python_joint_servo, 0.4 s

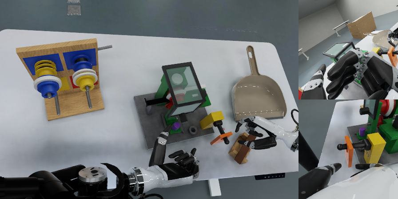R joints -8 -24 89 84 -118 33 20, 302 -236 105, -4 87 -48, 100 1 -8, 28, tips -33 99 196, -38 152 215, -44 110 161, -64 116 153, -85 122 146. L joints -49 34 14 -108 -106 -15 15, 270 -1 219, 88 -45 -16, -47 -76 -45, 91, tips 37 83 190, 38 201 199, 46 120 151, 68 124 144, 89 128 137. Camera 146 195 762, 39 -19 -90, -7 -98 18
right.servo_j([-0.142, -0.423, 1.551, 1.467, -2.061, 0.570, 0.344])
right.gripper.move(0.028)
right.move_thumb(-0.033, 0.099, 0.196)
right.move_index(-0.038, 0.152, 0.215)
right.move_middle(-0.044, 0.110, 0.161)
right.move_ring(-0.064, 0.116, 0.153)
right.move_little(-0.085, 0.122, 0.146)
left.servo_j([-0.858, 0.587, 0.244, -1.891, -1.855, -0.259, 0.256])
left.gripper.move(0.091)
left.move_thumb(0.037, 0.083, 0.190)
left.move_index(0.038, 0.201, 0.199)
left.move_middle(0.046, 0.120, 0.151)
left.move_ring(0.068, 0.124, 0.144)
left.move_little(0.089, 0.128, 0.137)

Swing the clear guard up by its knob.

right.gripper.move(0.033)
right.move_thumb(-0.033, 0.100, 0.196)
left.servo_j([-0.527, 0.162, -0.038, -1.565, -2.179, -0.366, 0.235])
left.gripper.move(0.095)
left.move_thumb(0.037, 0.084, 0.190)
left.move_index(0.038, 0.200, 0.199)
